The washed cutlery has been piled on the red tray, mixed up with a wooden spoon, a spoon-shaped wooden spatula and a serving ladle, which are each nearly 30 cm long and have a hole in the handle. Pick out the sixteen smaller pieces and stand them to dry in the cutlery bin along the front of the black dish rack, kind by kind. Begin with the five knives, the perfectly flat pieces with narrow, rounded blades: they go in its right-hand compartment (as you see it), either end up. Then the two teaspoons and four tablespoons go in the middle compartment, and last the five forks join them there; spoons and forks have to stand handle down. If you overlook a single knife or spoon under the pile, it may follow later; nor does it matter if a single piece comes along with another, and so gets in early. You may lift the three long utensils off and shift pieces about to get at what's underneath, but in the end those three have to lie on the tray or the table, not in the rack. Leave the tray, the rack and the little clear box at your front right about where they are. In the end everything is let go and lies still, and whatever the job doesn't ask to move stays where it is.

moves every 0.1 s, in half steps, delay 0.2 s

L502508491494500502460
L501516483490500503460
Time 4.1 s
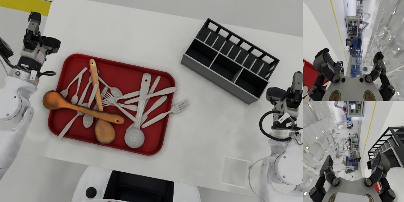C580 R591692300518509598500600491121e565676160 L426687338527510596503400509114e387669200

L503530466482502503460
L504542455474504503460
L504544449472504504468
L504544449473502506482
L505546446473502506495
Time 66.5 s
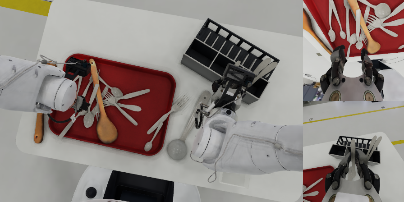C580 R559699305532536588593505464012e574605244 L439731286501600503594500467045e401598277

R560464499523498491490e538506479 L508512500498494501500
R563460501524498489490e542510473 L510510499498494501500
R562466499520500490490 L506510500500494500500
R562474499522500490490 L508510500500492500500
R566474500526498490490e599566411 L508512498498490501500
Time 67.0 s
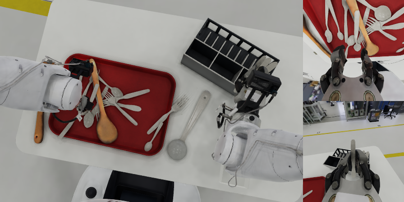C580 R573688306531514594595504468012e584608238 L442734286501600502596500471045e402602277

R563512488518506497490 L510512499496492501500
R532540489510504497490 L508512500496492501500
R504562486e508574477 L506510500498494501500
R501572483 L504506499500496500500
R497576482 L504502499
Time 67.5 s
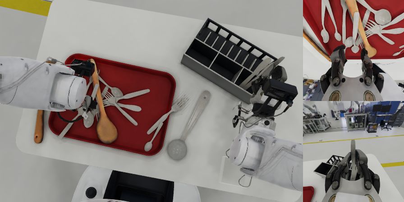C580 R582690306531497595595503469012e595622227 L443737286500600500598500478045e403604278

R494570485
R494558487
R495548489e497552474
R496532493e504542470
R504526491
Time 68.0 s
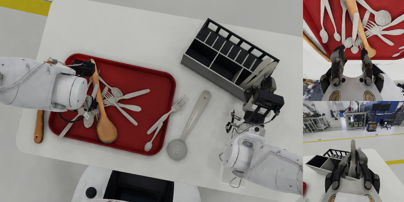C580 R581706303531498595595503470012e593636224 L444737286500600500598500479045e403605278

R500514494498500501534
R499506496500500500534
R498502499500500500527
R499502498500500500509
hold
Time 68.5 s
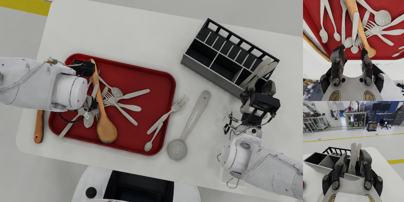C580 R581708303531498595595503469043e593640221 L444737286500600500598500479045e403605278

hold
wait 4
R495498491
R493496481
R489488468e527508455
R490484463e532508445
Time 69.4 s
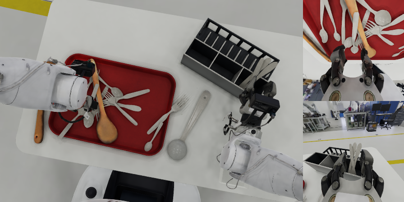C580 R580707301531498595595503469044e594640219 L444737286500600500598500479045e403605278

R496484466
R493486475
R494488485
R497488488e514508463
R497488488e516512456
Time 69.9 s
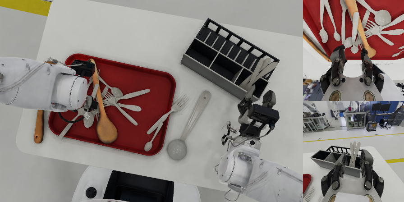C580 R578704294531498595595503469044e599641212 L444737286500600500598500479045e403605278

R502494485
R497492488
R495488489
R497488490e510506468
R499492496e506508471
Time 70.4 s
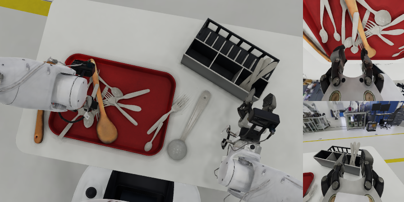C580 R577701291531498595595503469044e601642205 L444737286500600500598500479045e403605278

R503502497
R500500500
hold
hold
L501510502500500500478
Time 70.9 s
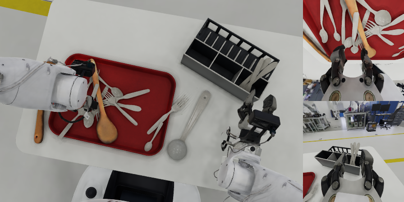C580 R577701290531498595595503469044e602643203 L444737286500600500598500479045e404606278

L501520502500498500478
L499532502500498500486
L499538502
L499534502
L501526502
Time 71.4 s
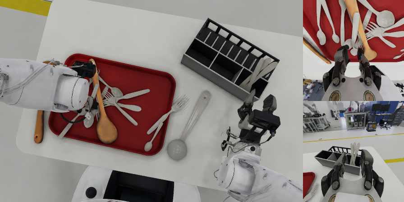C580 R577701290531498595595503469044e602643203 L444742286500600500598500480024e405609278

L501518502
L501512502
L499506504500502500476
L499502504500502500476
L499500504500500500488
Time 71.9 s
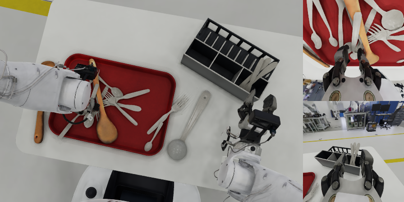C580 R577701290531498595595503469044e602643203 L444746286500600499598500479010e407613278

L499500502500500500492
L499500502500500500492
L499500502500500500492
L499492502
L499482502
L498458501
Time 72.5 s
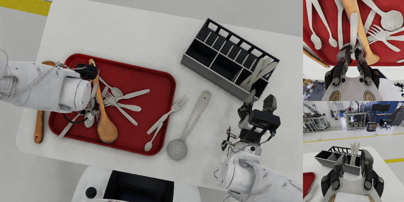C580 R577701290531498595595503469044e602643203 L444746286500600499598500479008e406611278

L500438500
L501440502
L502452501e473470491
L499474498e479488493
L504490499
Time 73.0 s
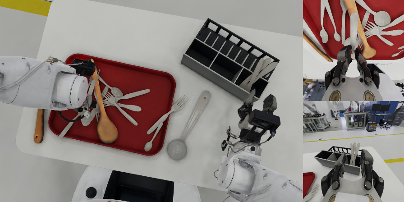C580 R577701290531498595595503469044e602643203 L443734286500600499598500479008e403605278

hold
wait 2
L513500496500504500492
L524502491498506501492
L545506483496512501492
L558510479497516503492
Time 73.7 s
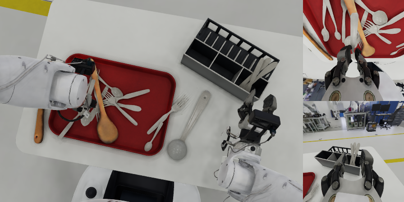C580 R577701290531498595595503469044e602643203 L446734285500600499597500477008e404604278

L568512476495518504492
L569512474494518502492
L570510476494518502492
L568510476494520502492
L569512478496520501492e556528500
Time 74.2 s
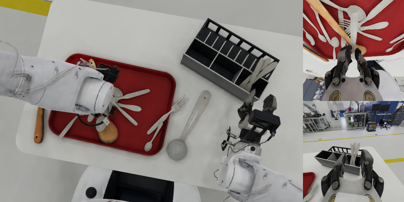C580 R577701290531498595595503469044e602643203 L461736280497600495593501463008e417608280

L569512478496518501493e555530497
L571512473494518502492
L572512475495518504493
L571512478494518502492
L569512478496518501493
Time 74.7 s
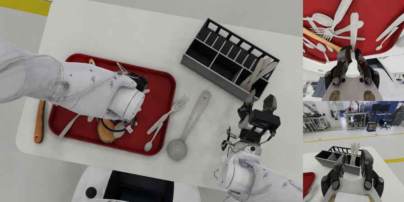C580 R577701291531498595595503469044e602643203 L478738274493599491585501448008e433613279

L556520484496516501493
L546530485496512501493
L521536494
L507538496
L499528498e498530494
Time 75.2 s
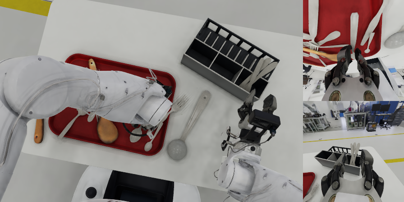C580 R577701291531498595595503469044e602643203 L491744270491599489579500438008e445619275

L499518496e495520497
L501508496500500500515
L500502500500500500515
L500500500500500500512
hold
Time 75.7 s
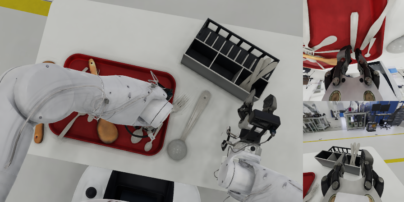C580 R577701291531498595595503469044e602643203 L491748270491599489578500438020e446624274

hold
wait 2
L500490500
L500480500
L501452502500500500523
L500430500500500500523
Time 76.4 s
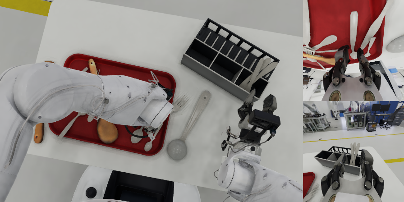C580 R577701291531498595595503469044e602643203 L490745270491599489578500438026e445620275

L503434503499500498515
L502446501
L500472500
L500490500
hold
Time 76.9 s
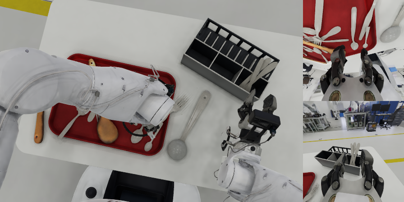C580 R577701291531498595595503469044e602643203 L491733270491599489578500438045e443613277

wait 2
L497500503502492501500
L491500507502486501500
L484504509502478499500
L477506513502470499500
L475506513502464499500
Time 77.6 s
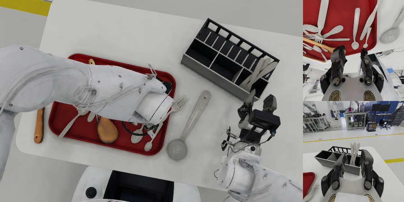C580 R577701291531498595595503469044e602643203 L488733272492599490585501448045e438613278

L475506515502464499500
L475506513502464499500
L475506513504464499500
L475506513504464499500e468504503
L474506512502464499500e475498501
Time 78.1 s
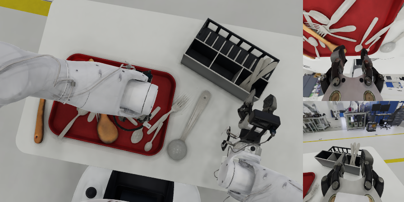C580 R577701291531498595595503469044e602643203 L482734277495600491597502476045e429616279

L474506518504464501500
L474506518504464501500
L478506510502464499500e475504499
L480504510502464499500e481496499
L478504517505466503500
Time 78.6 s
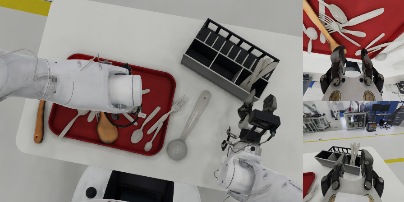C580 R577701291531498595595503469044e602643203 L476736280499600492600502510045e420618279

L478504517504464501500
L484504509504464499500
L487504506504464499500e492494500
L491504505504464499500e501488502
L485502513505466503500
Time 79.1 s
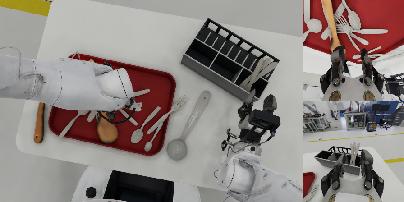C580 R577701291531498595595503469044e602643203 L472736283500600496591501542045e414619279

L486502508504466501500
L490504507504466499500
L492504502502474499500
L494502502502482499500
L498502501500492500500
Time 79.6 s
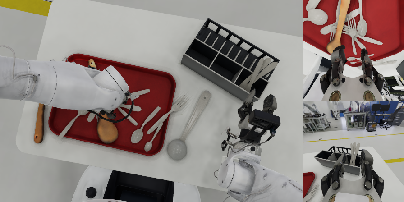C580 R577701291531498595595503469044e602643203 L469737286500600500575500567045e412619279

hold
hold
hold
hold
hold
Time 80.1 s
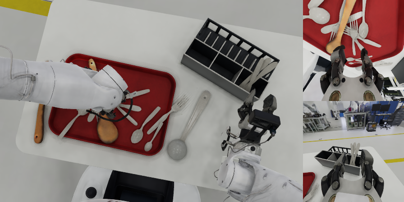C580 R577701291531498595595503469044e602643203 L469737286500600500572500569045e411620278

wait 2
L499510498500500500478
L499520498500500500478
L500536500500500500486
L498548501
L498544499
L496534499
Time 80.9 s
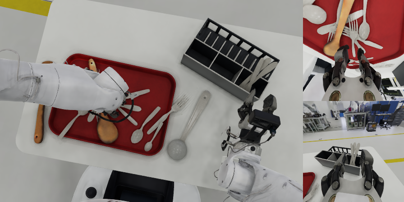C580 R577701291531498595595503469044e602643203 L469743286501600500572500569024e413623278

L499522502
L499514502
L498506501502502501476
L498502501502502501476
L498500501500500500488
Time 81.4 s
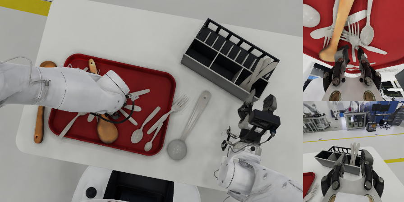C580 R577701291531498595595503469044e602643203 L469748286500600500572500569012e415627277

L500500500500500500493
L498500501500500500493
L498500501500500500493
L498492501
L498484501
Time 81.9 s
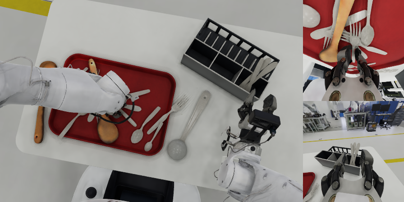C580 R577701291531498595595503469044e602643203 L469748286500600500572500569008e414626277

L501458502
L502438501
L504440505e471472502
L503452503e475480501
L502474499
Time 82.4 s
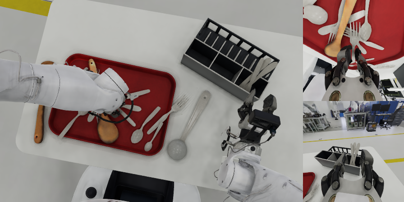C580 R577701291531498595595503469044e602643203 L468739286500600500572500569008e412622278

L504488501
hold
hold
L503502512500494500493
L507504523500488500493
L511510545499476498493
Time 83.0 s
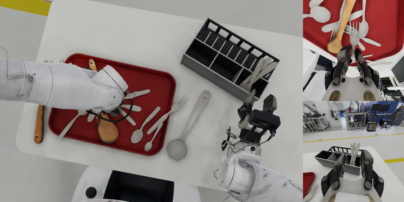C580 R577701291531498595595503469044e602643203 L469736286500600499571500570008e410620278

L515514558499468496493
L515516566499464496493
L517518566499462496493
L517518568499462496493
L517518566499464496493
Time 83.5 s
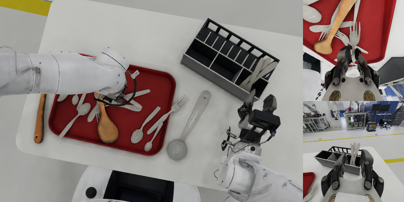C580 R577701291531498595595503469044e602643203 L472739300503600498550500587008e414624278

L513526552499472498493
L509536537499480498493
L506538515499490498493
L501536504
L500526500
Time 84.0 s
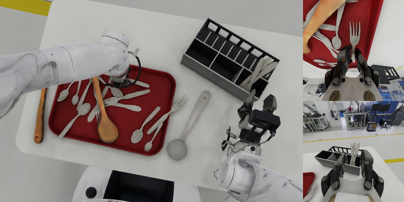C580 R577701291531498595595503469044e602643203 L475746311506600499530499595008e421631276

L498518499
L500508500498500501514
L501504498498500501514
L502500499500500500512
hold
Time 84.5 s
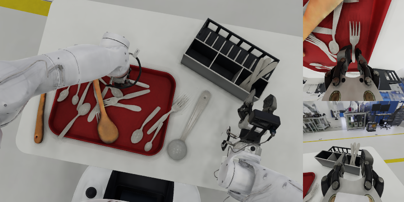C580 R577701291531498595595503469044e602643203 L475749311505600498530500595018e423634275

hold
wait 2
L500490500
L500480500
L501452502500500500524
L501430504500500500524
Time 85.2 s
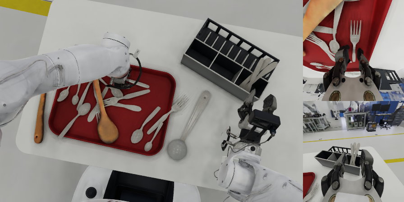C580 R577701291531498595595503469044e602643203 L475748311505600498530500595021e422633276

L504430505502500499515e463466509
L503444503e468476505
L504472499
L502488501
hold
